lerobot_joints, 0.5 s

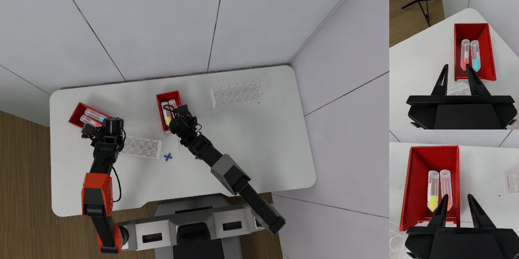R joints 38 145 -115 20 -23 25, 496 -17 57, 73 7 -68, 10 -100 0, 42. L joints -11 125 -92 34 46 -58, 452 359 95, 41 67 -62, 85 -53 -1, 38. Camera 223 -9 1245, 17 -4 -98, -12 -99 2
{"right_j1.pos": 37.6, "right_j2.pos": 145.3, "right_j3.pos": -115.4, "right_j4.pos": 20.0, "right_j5.pos": -23.3, "right_j6.pos": 25.5, "right_grip.pos": 42, "left_j1.pos": -11.3, "left_j2.pos": 125.4, "left_j3.pos": -92.0, "left_j4.pos": 34.0, "left_j5.pos": 45.6, "left_j6.pos": -58.4, "left_grip.pos": 38}

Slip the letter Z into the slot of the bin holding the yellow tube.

{"right_j1.pos": 40.4, "right_j2.pos": 136.9, "right_j3.pos": -115.4, "right_j4.pos": 35.3, "right_j5.pos": -22.4, "right_j6.pos": 31.2, "right_grip.pos": 43, "left_j1.pos": -11.3, "left_j2.pos": 125.4, "left_j3.pos": -92.0, "left_j4.pos": 34.0, "left_j5.pos": 45.6, "left_j6.pos": -58.4, "left_grip.pos": 37}
